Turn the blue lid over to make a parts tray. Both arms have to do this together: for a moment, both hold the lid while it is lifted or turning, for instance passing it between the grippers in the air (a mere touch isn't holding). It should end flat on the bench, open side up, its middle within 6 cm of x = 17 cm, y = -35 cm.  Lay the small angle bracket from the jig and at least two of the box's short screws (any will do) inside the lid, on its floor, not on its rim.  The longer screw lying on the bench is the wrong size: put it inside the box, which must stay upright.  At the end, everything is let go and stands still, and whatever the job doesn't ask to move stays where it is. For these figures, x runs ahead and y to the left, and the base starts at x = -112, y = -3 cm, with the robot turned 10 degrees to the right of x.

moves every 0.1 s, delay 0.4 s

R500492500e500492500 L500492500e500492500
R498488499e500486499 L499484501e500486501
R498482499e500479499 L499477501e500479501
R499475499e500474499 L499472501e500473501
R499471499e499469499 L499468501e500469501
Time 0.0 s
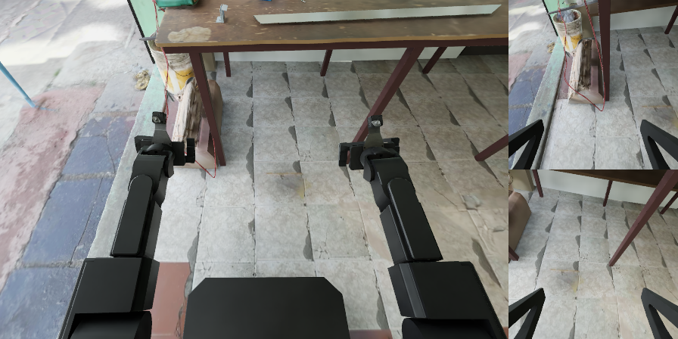C559 R574632348509555583599485500099e580605231 L438629351491553584599513502099e433605233

R499466500e499466500 L499464501e500465501
R499463500e499462500 L499461501e500462500
R499459501e499458499 L499458501e500458500
R500459500e499454499 L499458501e500454500
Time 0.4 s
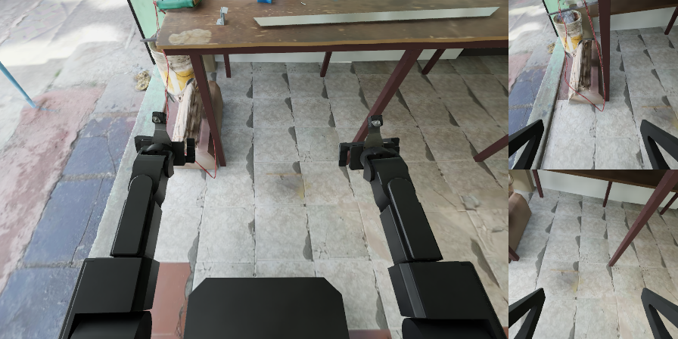C560 R574631349509555583599485500099e581604232 L439628352491553584599513502099e434604234

R500459500e499450499 L497457501e500450499
R501458501e499446499 L496457501e501446499
R501458501e497442499 L497457501e502442499
R501459500e496439498 L497457502e503439499
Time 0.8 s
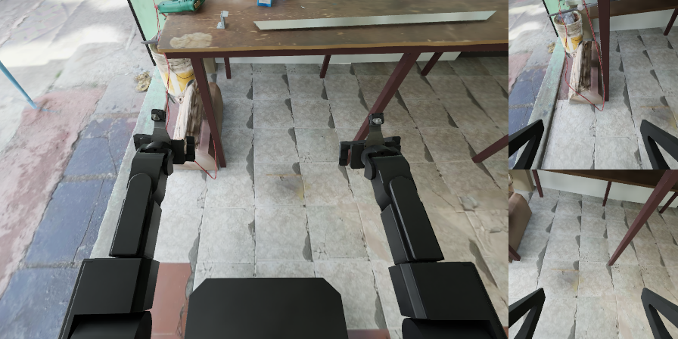C560 R577630345509556582599485499099e584606228 L443626348492554584599512502099e436606231

R501458501e495435498 L497457502e505435499
R501465501e494439498 L497463503e506438499
R501471502e492442498 L497469503e506442499
R501470501e491438498 L497468503e507438499
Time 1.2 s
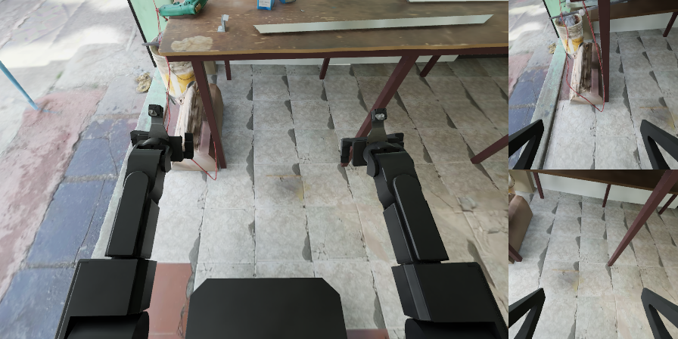C559 R574627349509556582599485499099e582605233 L440623352491554584599512502099e432605235

R501473500e492441498 L497470502e507441499
R501469501e491437498 L497465503e507437499
R501473500e491440498 L497469502e507440499
R501468501e492436498 L497465503e507436498
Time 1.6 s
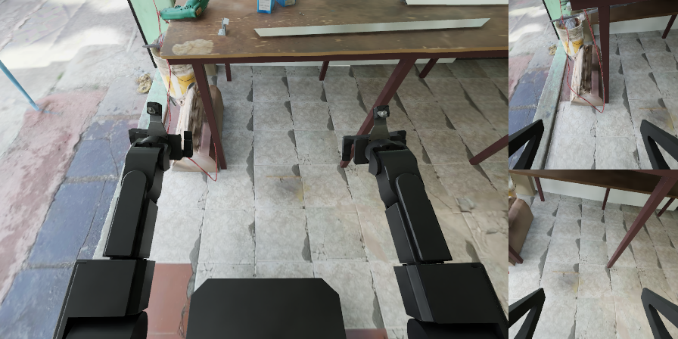C560 R573625348509556583599485499099e581605232 L438622352492554584599512502099e431606235

R501471500e492439498 L497469503e507439499
R501474501e491442498 L497471503e507442499
R501470501e491438498 L497468503e507438499
R501474500e491441498 L497470502e507441499
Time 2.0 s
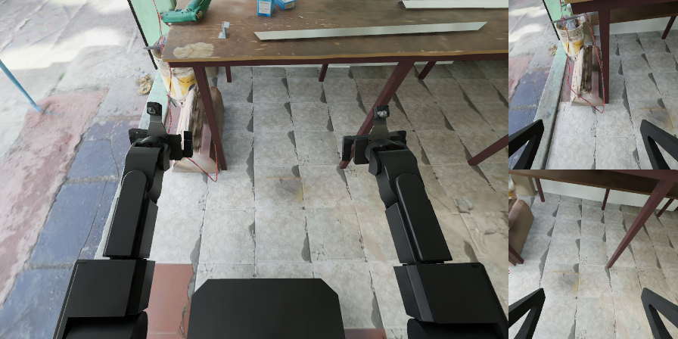C560 R572623351508556582599485501099e583604235 L438620352490554584599512504099e432604235

R501469501e491437498 L497466503e507437498
R501473500e492440498 L497469502e507440499
R501473501e491441498 L497470503e507440498
R501476500e491444498 L497473502e507443499
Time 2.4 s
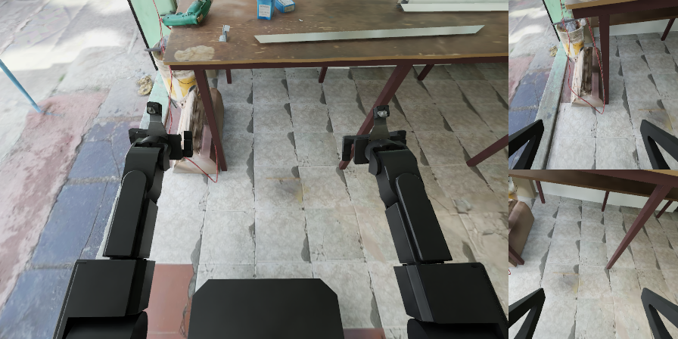C560 R572629344509556583599485500099e581610228 L437626347491554584599512502099e430610230

R501479500e492447498 L497476502e507446498
R500482500e492450498 L497478502e507449499
R501486499e492453498 L497482501e507452499
R501486498e492456498 L498482501e507455499
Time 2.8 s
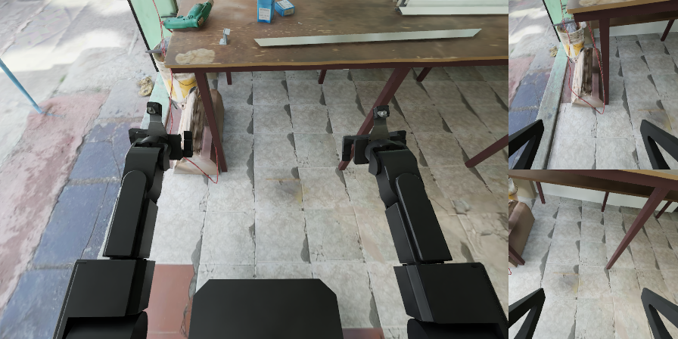C560 R572625348508556583599485500099e583606232 L438622350491553584599512503099e432606233

R500486498e492458498 L498482500e506458499
R500486499e493461499 L497482500e505461499
R498487499e493464499 L497483500e505463499
R497487498e493467499 L498484500e504466499
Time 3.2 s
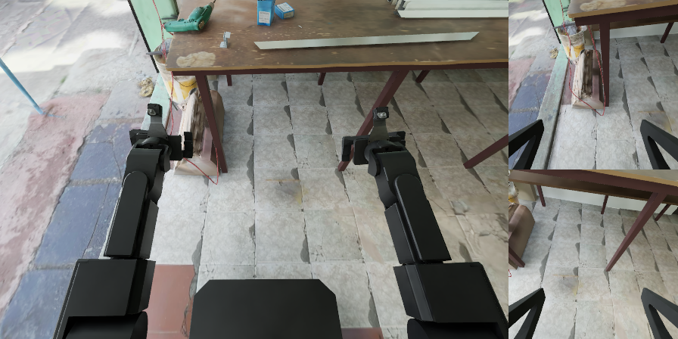C560 R569628349509555583599485499099e577607232 L434625352492553585599513502099e426608235

R497487498e493470499 L499484499e504469499
R497486498e493473499 L500483499e504472499
R497487498e494476500 L500483500e504475500
R497487499e496478500 L501483500e504478500
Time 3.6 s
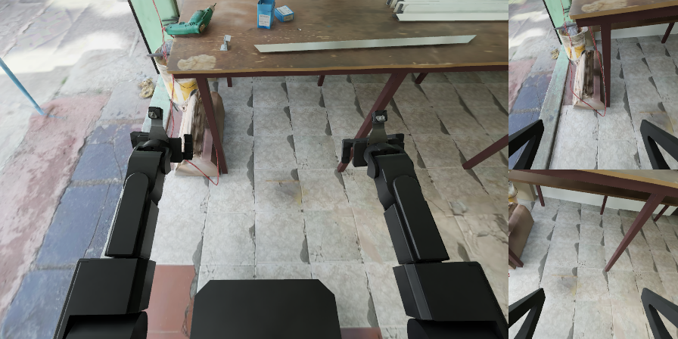C560 R577630351508554584599484500099e587607234 L441627352490552585599513503099e436607234

R497487499e496481500 L502484500e504481500
R497489499e497484499 L502486500e504484500
R497491498e497487499 L502488500e503487500
R497494498e497490499 L502491500e503490500
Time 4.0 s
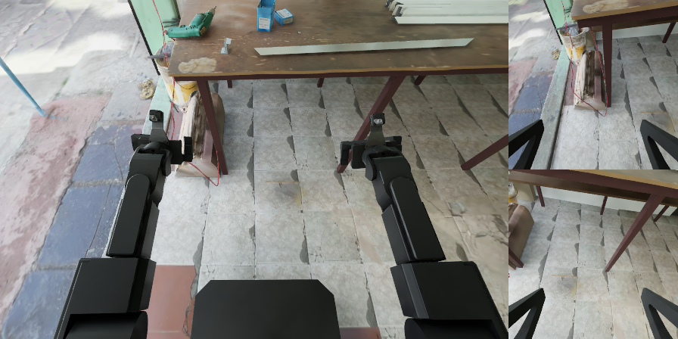C559 R574633350509554583599484499099e581608233 L437630353491552585599514503099e431608235

R497497499 L502494500
R496499500 L502497500
R497501499 L502499500
R496501499 L502499500
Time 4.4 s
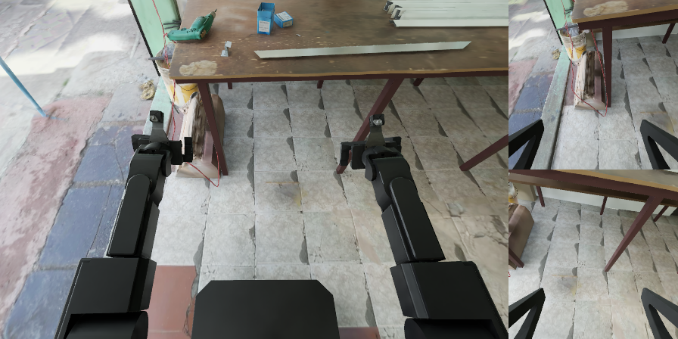C559 R576631350509555583599484499099e583606233 L438628353491552585599514502099e433606235

R497501499 L502499501
R496501500 L502499501
R497501500 L502499501
R496501499 L502499500
R496501499 L502499500
R496501499 L502499500
R496501500 L502500500
R496501500 L502500500
R495498498495495497500 L511497495496504505460
R493495496490490493500 L519494491492508511460
R496486499491488490500 L526487491493512513460
R501479504493488490500 L523486490493512513468
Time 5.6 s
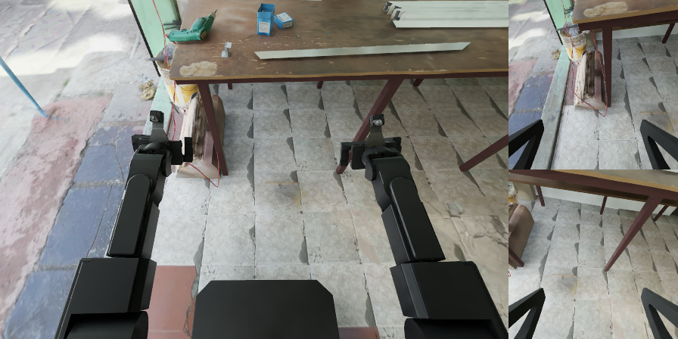C559 R576632350509555583599484499099e584606233 L439629353491553585599514502099e433606235

R498479504493486491500 L517487489493511514484
R497482502492486492500 L515486490493511514500
R499484501493486492500 L518486491493513513500
R498484502493485492500 L518485492494513512500
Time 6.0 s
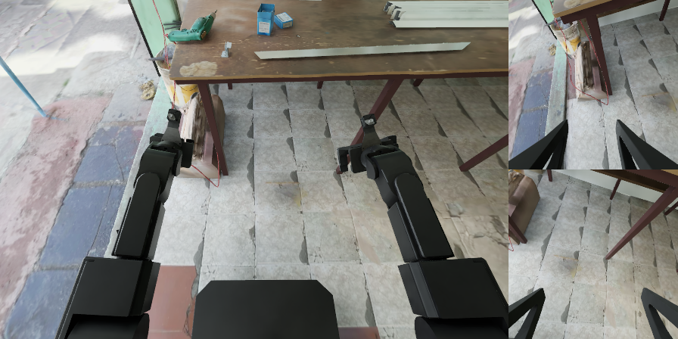C559 R573633347505567574596477515099e588604235 L447628349492562578596526489043e433606236

R498485501493485492500 L516482495494513512500
R498484502493485493500 L517481495494514512500
R498485500493485494500 L517482495495514512500
R500486501493485495500 L517484494494514511500
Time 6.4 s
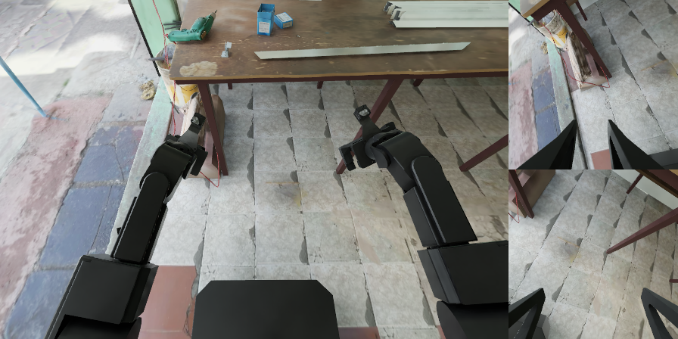C559 R571629345497579562586471541099e597599242 L457627342494573568585539466031e429604238

R501489500493484495500 L518485493494514510500
R502491501493485495500 L517484495495514510500
R503494499492485495500 L517486494494515509500
R503494499492485496500 L517486494494515509500
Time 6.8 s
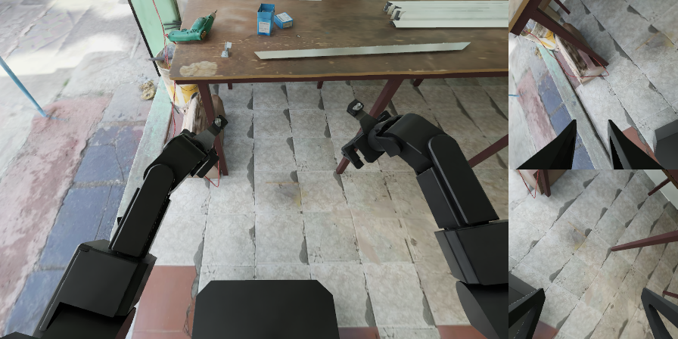C559 R569624345491585552574471560099e603594248 L465624338494579560571546447031e427603243

R504493500492485497500 L516486494494515509500
R504494500492485497500 L517487494493515508500
R505494500493485497500e516471524 L518487494494515508500
R504494499493484498500e517468524 L520488494494516507500
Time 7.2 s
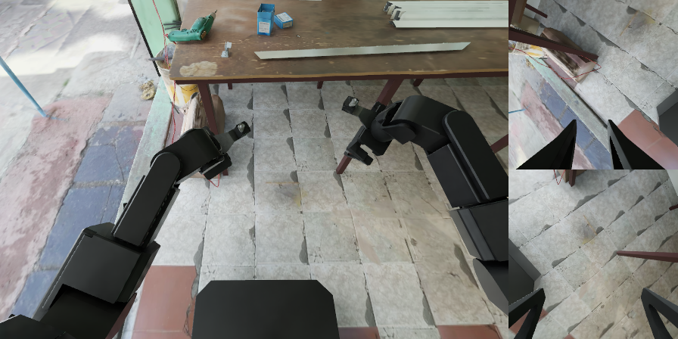C559 R566620343483590540555475579099e609587256 L474621333496586551552546428031e426600251

R508494499493484498500 L500490497496519516500
R506495500493485499500 L506490495494517511500e485438556
R503496499493485500500 L517493490493517508500
R504495499494485501500e507468523 L515493492494517508500
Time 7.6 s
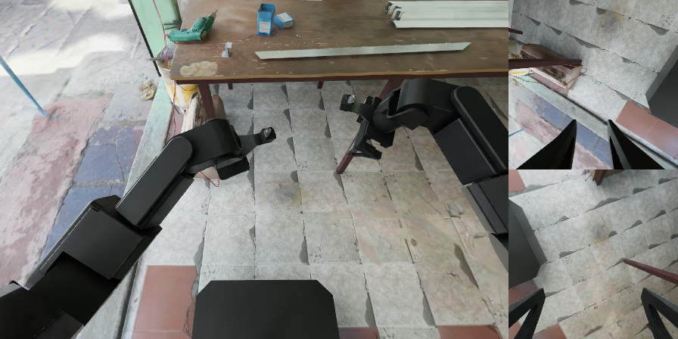C559 R564617342476594526533483593099e613579265 L486618327501592539532537413031e422592265

R506494500494485501500e507465523 L518492492493517505500
R510493499494485500500 L521490495494517505500
R506494500495486502500 L523491493493516504500e521469529
R501495499495486504500 L522491495494517504500
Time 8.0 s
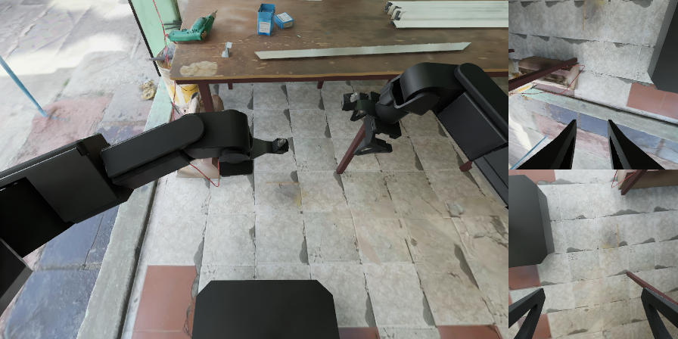C559 R561613340468594509504492600099e615568275 L491614322498596528501528404031e416567289

R496494500495485505500e499458526 L520491495494517503500
R493493502495484505500 L522492493493516502500e525469523
R503488501498490501500 L513495498497509502500e518468520
R506489500500492501500 L508492504500508503500
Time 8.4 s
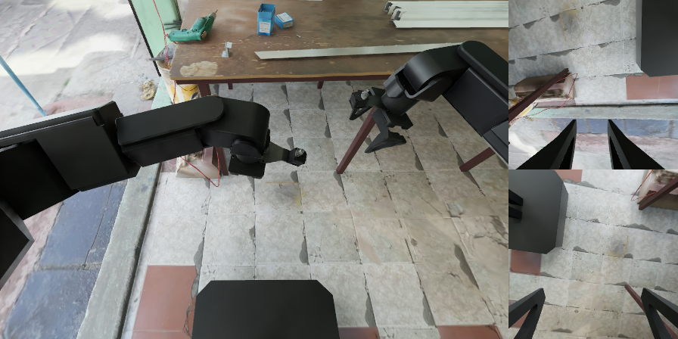C559 R564610338464593494480498598099e616556283 L499611318498598518475517405031e422557299

R502498493498490504500e500476508 L510495497495510501500
R499495493498489503500 L515496495495510501500e522473514
R502492501501492499500 L510495502499505501500e518469514
R502496498 L503493506501505503500
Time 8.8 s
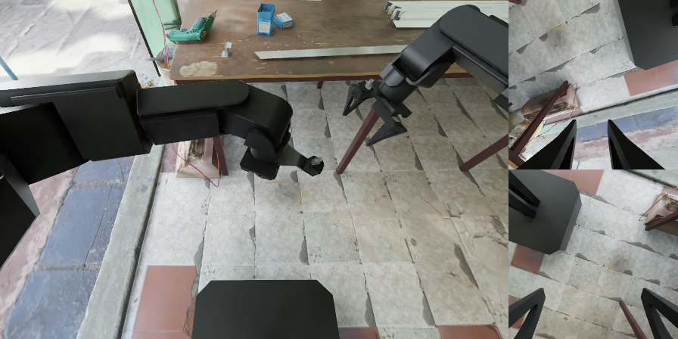C559 R561607340460590485465500594099e614544291 L505610314499599510460509409031e429548306

R502500498e501486503 L504497501498505501500
R501501498e501483503 L508498498498506500500e515478508
R509499501501500497500 L508495499498505500500e516473509
R507498502 L504492504501505502500
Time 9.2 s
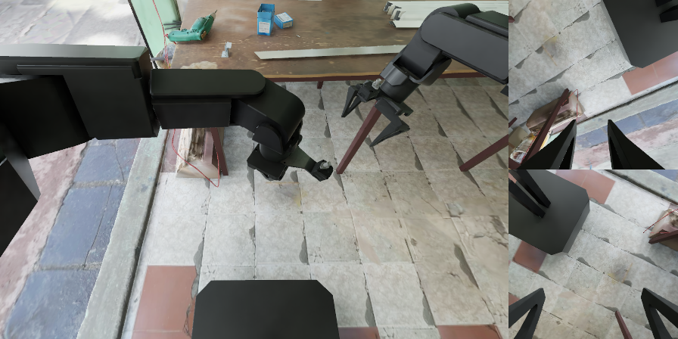C559 R561606339458588478455500589099e613536295 L509608313500600505449504414031e436539311

R505499500 L506496502499504501500
R504499500e500484503 L506498499498504500500e512487504
R504499499e500484503 L504498502e509487503
R511499501500500496500 L499496506
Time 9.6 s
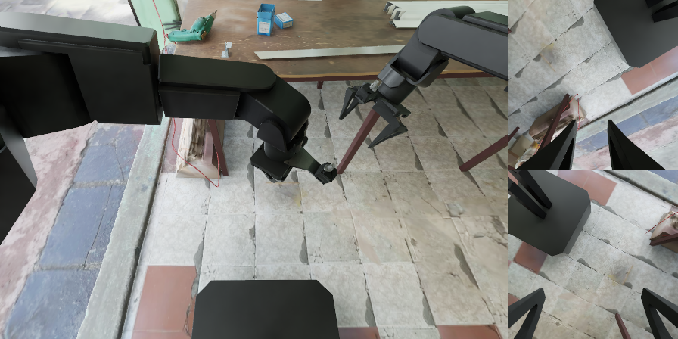C559 R560607338458588478454501589099e613532296 L512607311500600501442501418031e440534313

R506499500 L500497504
R505499501 L500498503
R503499501 L500498503
R504499501 L500498503
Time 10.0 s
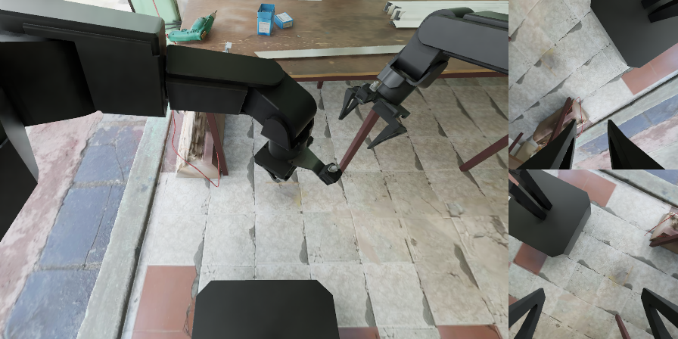C559 R559606338457587477454500589099e612530297 L513607310500600499439499421031e442531314

R504499501 L500498503
R504499501 L500498502
R503499501 L500498502
R503498501
R502498500
R502498501
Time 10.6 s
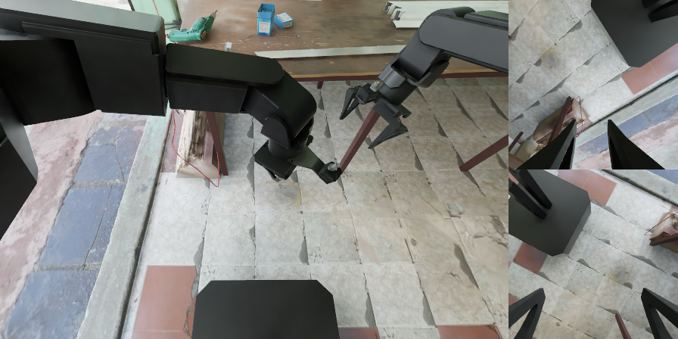C559 R560607338458588477454501589099e612529297 L513607311500600499439499421031e442531314

R503498501
R503498501
R502498501
R503499501 B505499501
R502498501 B510498501
R503499500 B515498500
R502498500 B519497500
R502499500 B520496500
R503499501 B520495500
R503498501 B520495500
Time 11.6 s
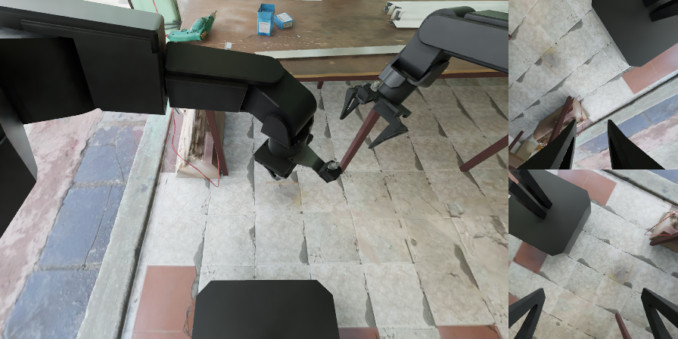C559 R560607339458588477454501589099e613529298 L513607312500600499439500421031e443530315

R503498501 B520495500
R503499501 B520495500
R503499501 B520495500
R503499500 B520495500
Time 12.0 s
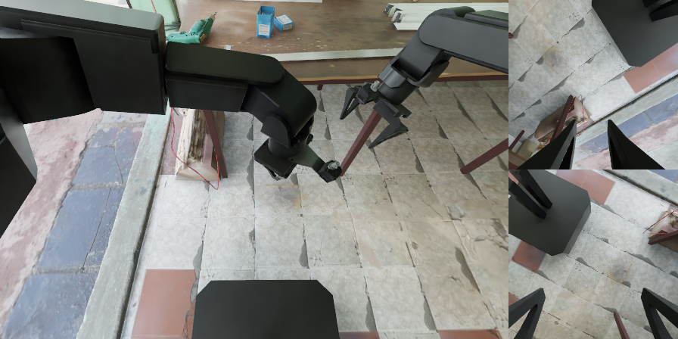C560 R559607339458588477454501589099e612530297 L513607312500600500439500421031e442531315

R503499500 B520496500
R502498500 B520496500
R502499500 B520496500
R503499501 B520495500
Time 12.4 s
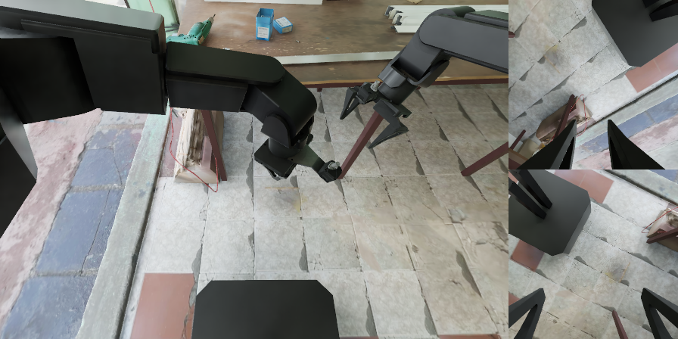C559 R559605339458588478454501589099e611528297 L512605312500600500439500421031e441529316

R503499501 B521495500
R502498500 B521495500
R502498500 B521495500
R503499501 B520495500
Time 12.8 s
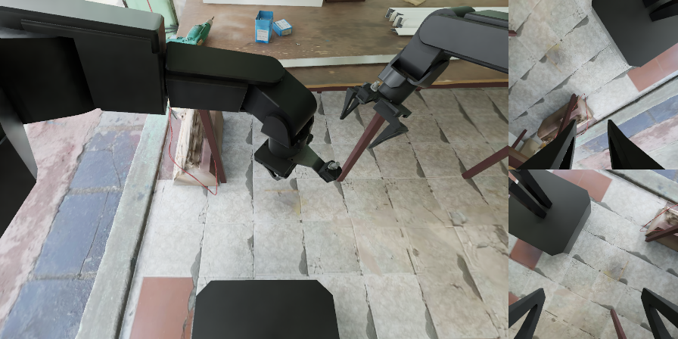C559 R558606339458588477453501588099e611528298 L511606311500600500440500420031e441529314

R503499501 B520495500
R503498501 B520495500
R502499500 B520496500
R502499500 B520496500
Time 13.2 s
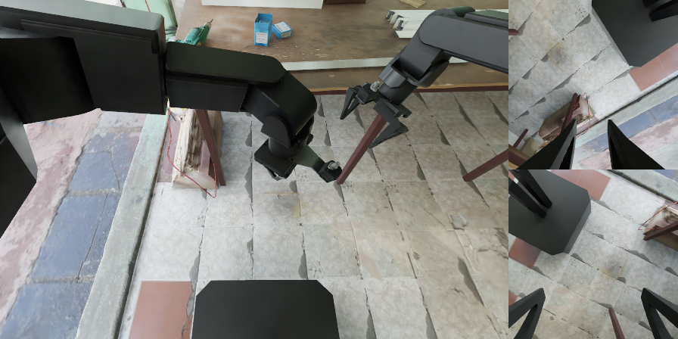C559 R559609342458588478454501589099e611532300 L512609315500600500439500421031e441532318

R502499500 B520496500
R503498501 B520495500
R503499501 B520495500
R502499501 B520495500
